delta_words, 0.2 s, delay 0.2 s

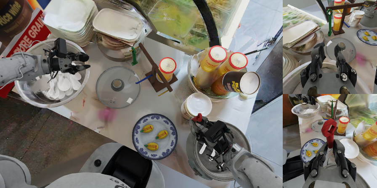R 203 673 84, -61 30 73, 77 1 64, 16. L -240 712 345, 94 26 21, 22 0 -98, 30. Camera 891, 0 96 27, 100 0 0

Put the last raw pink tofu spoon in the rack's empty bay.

R left 55 down 22 away 23 ccw 12 close 16 L right 0 open 1
